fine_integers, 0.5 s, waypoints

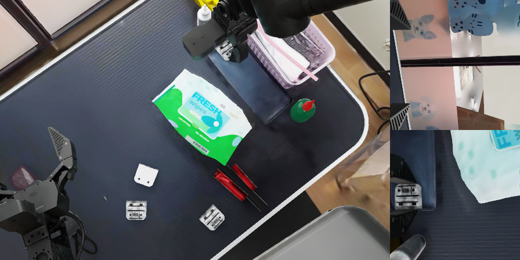R 460 -225 43, 0 0 -100, 100 8 0, 43. L 484 241 184, 96 -12 -25, -13 -99 -2, 108. Camera 196 35 960, 15 -10 -98, -54 -84 0
45965,-22494,4273,-21296,-23073,-40,4272,48396,24087,18383,24337,-1724,18782,10780

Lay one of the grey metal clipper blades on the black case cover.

46044,-22540,3251,-21401,-22969,-37,3546,48396,24088,18383,24337,-1724,18782,10780
